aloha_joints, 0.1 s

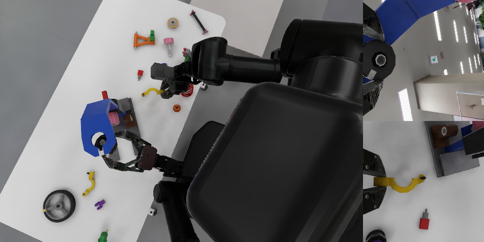R joints 17 -22 7 -120 -7 63 13, 343 -221 49, 46 20 -87, 39 -92 0, 15. L joints -8 9 -54 -52 149 46 -82, 402 59 251, 88 5 48, -13 98 14, 68. Camera 161 16 958, 7 -16 -98, -93 -38 0
[-0.144, 0.163, -0.934, -0.916, 2.605, 0.806, -1.424, 0.71, 0.288, -0.384, 0.131, -2.090, -0.117, 1.105, 0.223, 0.16]

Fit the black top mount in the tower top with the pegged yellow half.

[-0.189, 0.111, -0.949, -0.830, 2.600, 0.891, -1.472, 0.29, 0.288, -0.384, 0.131, -2.090, -0.117, 1.105, 0.223, 0.00]
